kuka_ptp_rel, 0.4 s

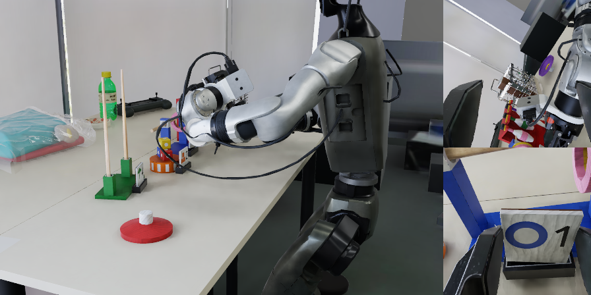R joints -26 -19 40 5 42 1 -38, 381 -54 51, 97 11 -21, 7 -98 -17, 45. L joints -35 61 -38 17 -64 -76 -82, 219 98 207, -14 -99 6, -49 2 -87, 61. Camera -159 1178 400, 34 -90 -27, -93 -35 0

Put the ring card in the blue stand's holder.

R: PTP_REL {A1 -2.21, A2 0.72, A3 3.18, A4 2.75, A5 -4.90, A6 2.58, A7 -3.37}
R: GRIP(34.2)
L: GRIP(61.9)
